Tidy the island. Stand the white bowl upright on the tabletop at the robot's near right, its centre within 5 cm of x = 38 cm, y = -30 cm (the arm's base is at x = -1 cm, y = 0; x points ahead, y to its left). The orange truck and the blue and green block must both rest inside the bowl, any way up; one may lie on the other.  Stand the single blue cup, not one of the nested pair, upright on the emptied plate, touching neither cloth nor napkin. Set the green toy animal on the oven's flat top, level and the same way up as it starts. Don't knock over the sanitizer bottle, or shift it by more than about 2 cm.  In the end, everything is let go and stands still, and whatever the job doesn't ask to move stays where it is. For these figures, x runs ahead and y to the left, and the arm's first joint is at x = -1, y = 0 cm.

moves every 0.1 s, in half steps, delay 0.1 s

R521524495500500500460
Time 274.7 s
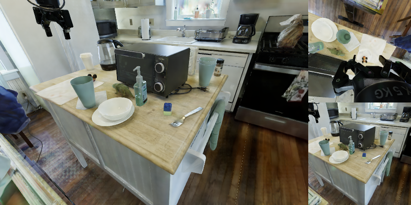C533 R399520408488599502404488526088e377422294

R540548489500500500460
R581568465500500500460
R612578443500498500461
R637574420501498498471
R648566409503498499480
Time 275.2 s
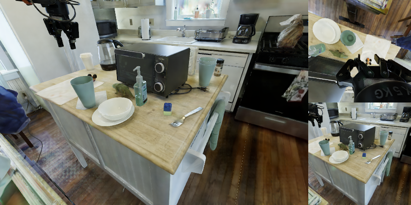C533 R409529403487599501405487528054e379421295

R647556404504496501489
R645550404506494506500
R645546406506492513500
R646546408507492517500
R645546412509492522500
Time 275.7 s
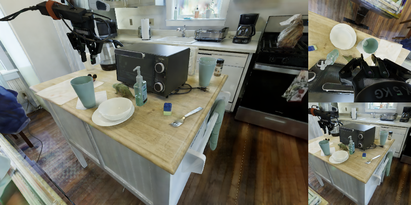C533 R436539384483598503405482527039e384422296

R644544418509492527500
R646542425509492529500
R651542429508490531500
R644554443506492530500
R637564456505492527500
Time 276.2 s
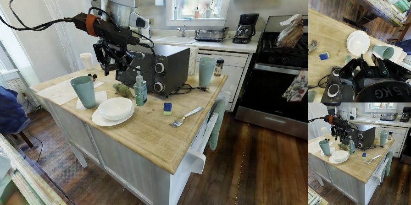C533 R463547366469595508408468523039e396424304

R597580473503492522500
R559590485502492518500
R526566499502494513500
R511536506503494510500
R509506510504496506500
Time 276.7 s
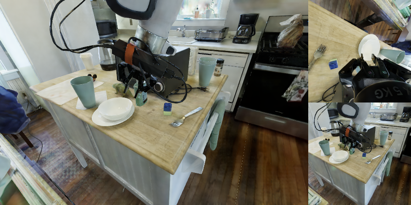C533 R476562359458591507412458520039e412431319

R509490512505498504500
R505484510505498504500
R503486510505500504500
R502490505
R501496503
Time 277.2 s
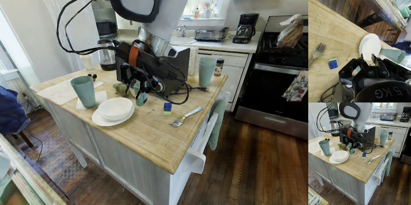C533 R477562360457590508412456519039e414432320

hold
hold
hold
hold
R507524505
R514544507
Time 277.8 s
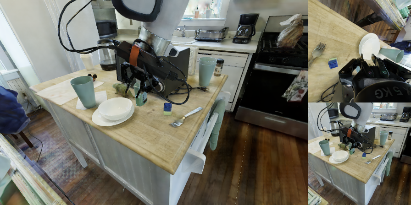C533 R477561360456589509412455518039e414433321

R510562508
R506574506
R498574506
R492568505
R488556504500500494500
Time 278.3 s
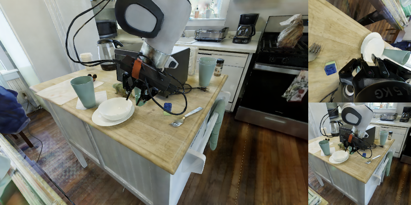C533 R476571361454588509414453518039e418436325

R485548501500500494500
R484538496500500494500
R483532494500500494500
R489520494501502492500
R494514494501502492500
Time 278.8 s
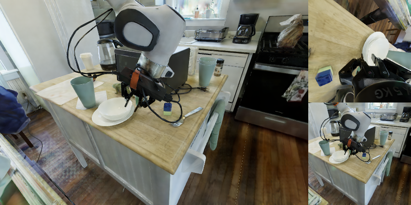C533 R473578362454588508414453518039e420439328

R498508495501502492500
R498504495502500494500
R499504497502500494500
R499504497500500494500
R497502497
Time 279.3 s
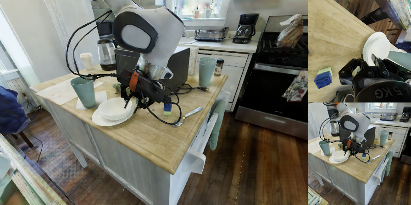C533 R473580362455589508413454518039e420439328

R496498499
R496494499
R496492499
R498492499
R498494499
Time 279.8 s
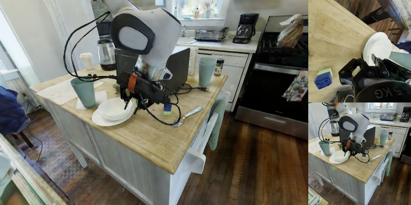C533 R473580361456590508412455518039e420438327

hold
hold
hold
hold
hold
R501502498500500500462
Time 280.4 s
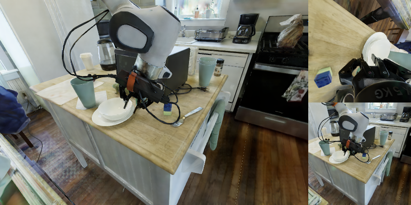C533 R473579361456590509412456518039e419438327

R501502498500500500462
R501504498500500500464
R501504498500500500473
R500504500500500500482
R500504500500500500491
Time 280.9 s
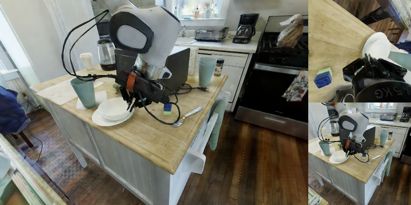C533 R472580361456590509412456518006e419438327

R501478496
R502454494
R511416474
R518382456
R543372428
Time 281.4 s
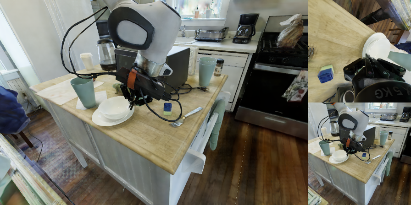C533 R474576360458590508411457517004e418436325

R564376410501504504497
R593414408500504506497
R612452413498502506497
R616494425498498506497
R616526438497496508497
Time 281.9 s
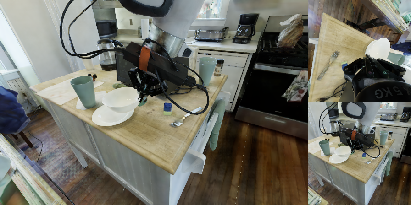C533 R488559345460591511411459519004e417433317

R601554451497494509497
R586572463497494509497
R563578478498496510497
R546578491503498510497
R532570501504498508497
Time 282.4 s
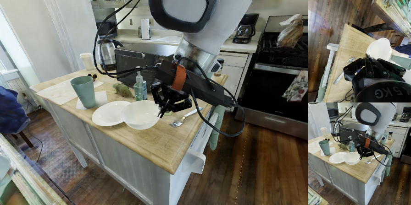C533 R503569335460591507411459519004e429442321

R521562506506498506497
R514550507505500504497
R510542508508500503497
R510526508508500503497
R512514509508500503497
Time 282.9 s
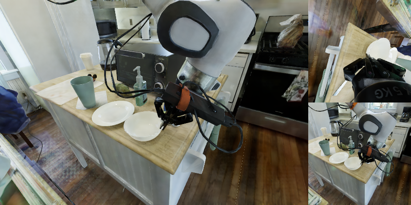C533 R503579334457590506412457519004e435448323

R512506509506500502497
R511506510506502502497
R511506510506502502497
R511506510506502502497
R510506508
R507506505
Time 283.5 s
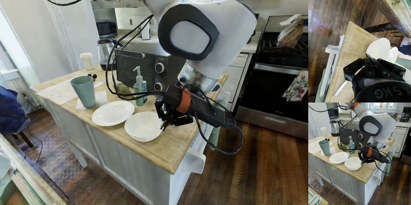C533 R504580334457590508412457519004e436449323

R503504503
R501504503
hold
hold
hold
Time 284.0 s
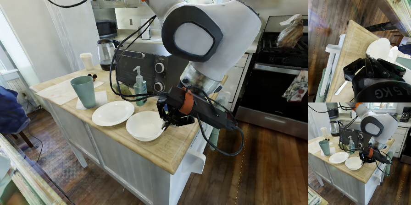C533 R505580335456590509412455518004e437450323

hold
hold
R498502499500500500539
R498502499500500500539
R500500500500500500537
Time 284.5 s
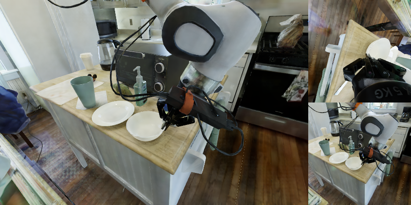C533 R505581335456589509413455518010e437450323

R501496498501498498528
R515468495499500496519
R527444495499502496511
R532402505497504490500
R529366515495506490500
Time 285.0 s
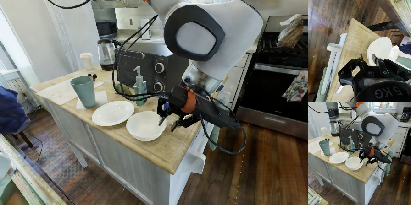C533 R508579336458590509412457518042e436450323

R477354541493510489500
R425358560490510488500
R370380570486512484500
R334402572486512484500
R316420563488514481500
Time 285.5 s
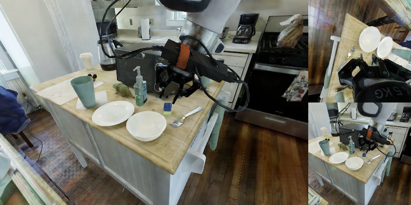C533 R506558348466594510409465523042e424439320

R308430554489514479500
R308438548491514478500
R308440548494514476500
R310444548496514477500
R312448549496512477500
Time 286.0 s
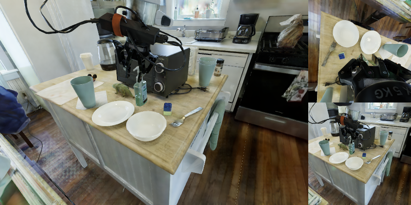C533 R477546364477597506408476531042e401425308

R315458548497510480500
R317466547496508482500
R332484548498508487500
R349500548498506489500
R380526531499504491500
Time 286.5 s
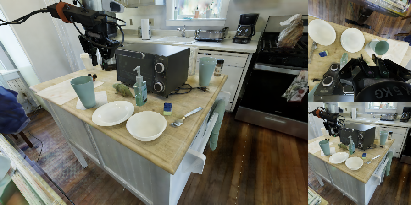C533 R445540378484599505408484535042e384422295

R402548518500504494500
R438542501501504496500
R463528491501506498500
R481512489501506498500
R488504493501506498500
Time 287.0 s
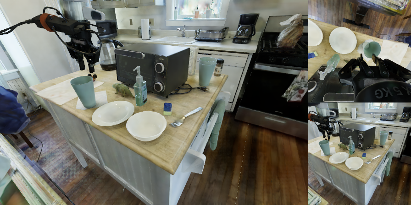C533 R431545382487599504407486534042e382422294

R488502493
R488502493
R488502493
R489498494
R493496495
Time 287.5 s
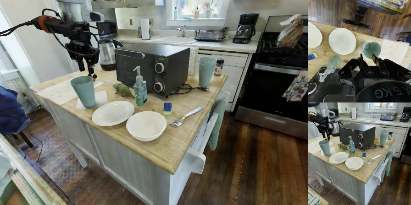C533 R430546382487599504408487537042e381422293

R498494495
R501496496
R503498497
R504500499
R504502499
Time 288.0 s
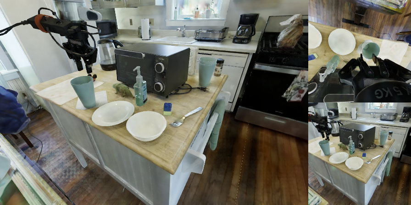C533 R429545382488599505408487537042e380422291

R504502499
R504502499
R504502499
R504502499
R504502499
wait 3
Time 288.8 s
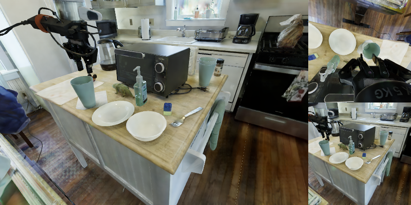C533 R430545381488599505408487537042e381422292

hold
R509524505
R519548507
R517566506
R511578504
R502574501
R496566501
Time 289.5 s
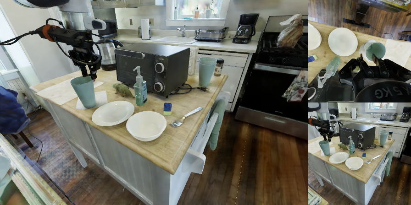C533 R432553381489599503408488538042e384422297

R490550498
R488540498506498502500
R488524498506498502500
R490512498507498505500
R493504502507498505500
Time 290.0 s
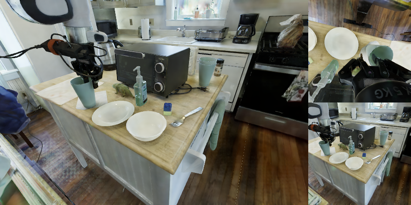C533 R431562380489599502408490538042e387422303

R495500502507498505500
R495500502505498504500
R495500502506498502500
R495500502
R496500501
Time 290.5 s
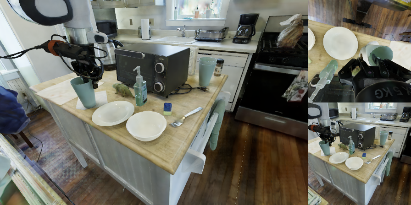C533 R431562381488599504408488537042e387422303

hold
hold
hold
hold
R498498499500500500460
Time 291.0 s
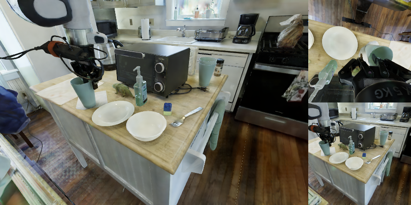C533 R431563381488599504408487536042e387422303

R498498499500500500460
R498498499500500500460
R498500499500500500469
R498500499500500500479
R498500499500500500488
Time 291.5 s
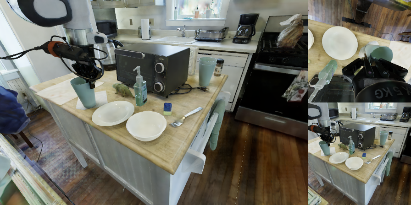C533 R431563381488599505408487536009e387422303

R503476499
R506452496
R523416483
R541384468
R582384444
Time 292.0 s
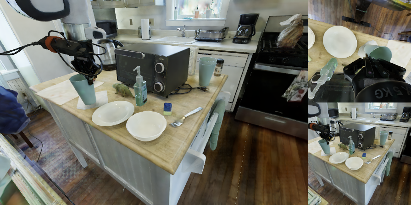C533 R431557381488599506408486536004e385422299

R615398423
R632448416
R635492419494500500496
R611528427491498501496
R589548436489498502497
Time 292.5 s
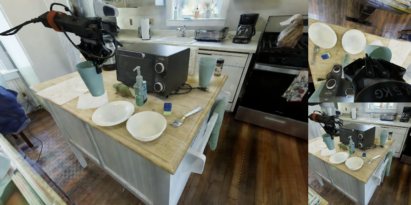C533 R449544370488599510408485537004e382422289

R564542459487498500497
R549530477488498498497
R538516490491498497497
R532508493491498497497
R532506494492498497497
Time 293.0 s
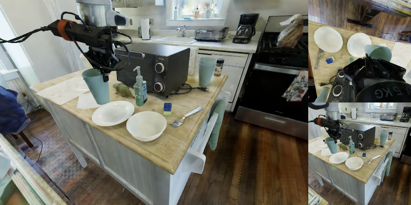C533 R454549365486599508408484537004e386422293

R530506494492498497497
R526506492492498497497
R520506492494500500497
R510504495
hold
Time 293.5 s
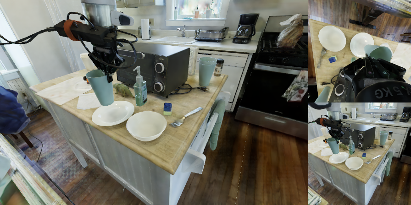C533 R458549364488599505408487536004e388422295

R497498497
R492496497
R492494497
R492494497
R494494498
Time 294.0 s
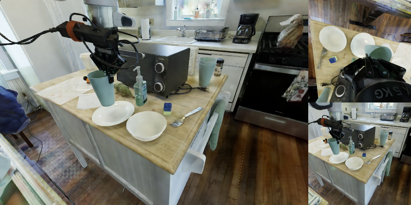C533 R459550364488599504408487536004e389422297

R494494498
R496494499
R496494499
R496496499
hold
